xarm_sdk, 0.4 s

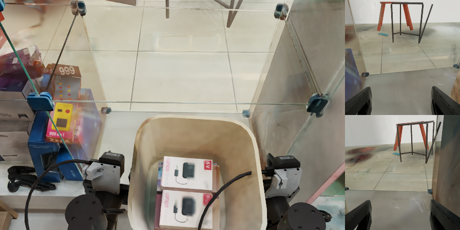R 236 -136 251, 98 20 -6, 20 -98 -9, 64. L 230 153 242, 99 -12 -10, -12 -99 2, 63. Camera -83 25 809, 61 3 -79, 6 -100 0
right.set_servo_cartesian([236.1, -136.3, 251.3, -122.8, -84.1, -45.7])
right.set_gripper_position(555)
left.set_servo_cartesian([230.0, 152.5, 242.2, 166.3, -84.3, 6.8])
left.set_gripper_position(547)

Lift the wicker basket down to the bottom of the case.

right.set_servo_cartesian([322.8, -67.0, 205.3, -133.2, -79.5, -24.5])
right.set_gripper_position(561)
left.set_servo_cartesian([318.7, 116.8, 205.6, 164.1, -81.8, -0.6])
left.set_gripper_position(565)
